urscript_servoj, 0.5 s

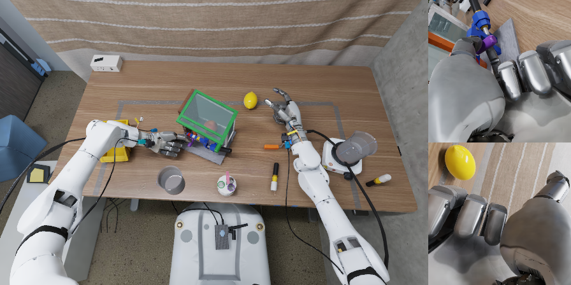R joints -47 -29 -21 -73 36 15 -1, 673 -196 154, 49 87 4, -79 43 43, 96, tips -68 -109 236, -69 -225 235, -26 -143 137, -5 -145 133, 14 -152 125. L joints 20 43 43 -72 -51 58 -41, 512 113 86, -26 -96 11, 1 -12 -99, 11, tips -55 159 213, -56 180 216, -29 154 120, -8 155 117, 11 162 110. Camera 146 2 863, 42 2 -91, 2 -100 -2
servoj([-0.8232, -0.5099, -0.3745, -1.2782, 0.6258, 0.2534, -0.0148]) # right
rq_move(0) # right
set_thumb([-0.068, -0.109, 0.236]) # right
set_index([-0.069, -0.225, 0.235]) # right
set_middle([-0.026, -0.143, 0.137]) # right
set_ring([-0.005, -0.145, 0.133]) # right
set_little([0.014, -0.152, 0.125]) # right
servoj([0.3445, 0.7566, 0.7552, -1.2640, -0.8922, 1.0040, -0.7209]) # left
rq_move(226) # left
set_thumb([-0.055, 0.159, 0.213]) # left
set_index([-0.056, 0.180, 0.216]) # left
set_middle([-0.029, 0.154, 0.120]) # left
set_ring([-0.008, 0.155, 0.117]) # left
set_little([0.011, 0.162, 0.110]) # left

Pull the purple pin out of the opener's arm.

servoj([0.3921, 0.8158, 0.7329, -1.3203, -0.9108, 1.0059, -0.7315]) # left
rq_move(245) # left
